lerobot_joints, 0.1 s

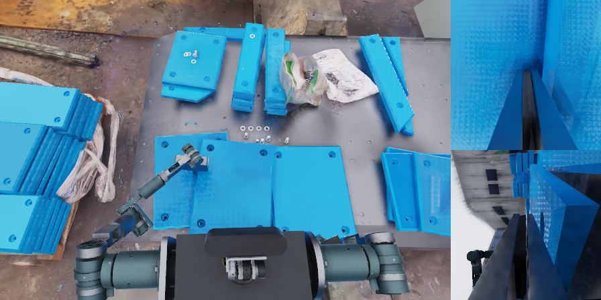R joints -95 94 -42 -68 -75 128 -157, 49 -162 115, 100 4 -4, -4 1 -100, 0. L joints -110 -89 143 -85 -19 97 -47, 429 177 59, -5 -1 -100, -11 -99 2, 0. Camera 27 42 1396, 36 -2 -93, -3 -100 1
{"right_j1.pos": -95.0, "right_j2.pos": 94.4, "right_j3.pos": -42.4, "right_j4.pos": -67.8, "right_j5.pos": -75.2, "right_j6.pos": 127.7, "right_j7.pos": -157.4, "right_grip.pos": 0, "left_j1.pos": -109.6, "left_j2.pos": -89.3, "left_j3.pos": 143.1, "left_j4.pos": -84.5, "left_j5.pos": -18.9, "left_j6.pos": 97.0, "left_j7.pos": -46.8, "left_grip.pos": 0}

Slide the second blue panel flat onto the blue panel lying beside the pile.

{"right_j1.pos": -94.8, "right_j2.pos": 94.3, "right_j3.pos": -42.8, "right_j4.pos": -68.9, "right_j5.pos": -75.6, "right_j6.pos": 128.2, "right_j7.pos": -158.6, "right_grip.pos": 0, "left_j1.pos": -109.4, "left_j2.pos": -89.2, "left_j3.pos": 143.2, "left_j4.pos": -84.9, "left_j5.pos": -18.8, "left_j6.pos": 97.1, "left_j7.pos": -47.0, "left_grip.pos": 0}
